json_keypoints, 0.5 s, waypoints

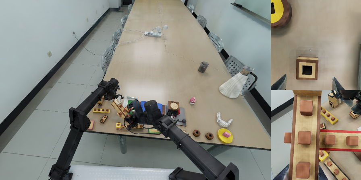R 273 -33 216, 34 77 -54, 76 -56 -32, 31. L 512 95 57, 27 -7 -96, -21 -98 1, 55. Camera -64 -69 820, 67 0 -74, 2 -100 2
{"right": {"points": [231.6, -124.8, 281.0, 253.0, -18.2, 224.1, 292.1, -47.2, 207.7]}, "left": {"points": [479.6, 103.9, 172.5, 504.4, 58.9, 57.8, 519.9, 131.9, 56.8]}}

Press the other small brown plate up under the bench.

{"right": {"points": [231.5, -124.7, 281.0, 264.8, -26.9, 219.0, 280.0, -38.2, 212.7]}, "left": {"points": [483.5, 105.0, 151.6, 505.7, 62.1, 35.4, 521.5, 136.2, 35.8]}}
